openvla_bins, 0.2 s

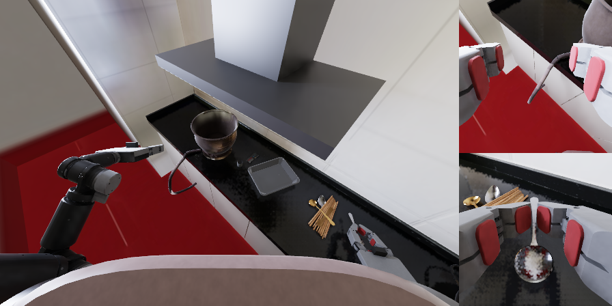R 625 363 771, 21 -39 90, 98 16 -16, 11. L -416 -26 819, -1 -16 99, 100 3 2, 104. Base. Camera 894, -1 -64 -77

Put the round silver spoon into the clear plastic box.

128 122 122 128 128 128 26 128 128 128 128 128 128 254 128 128 128
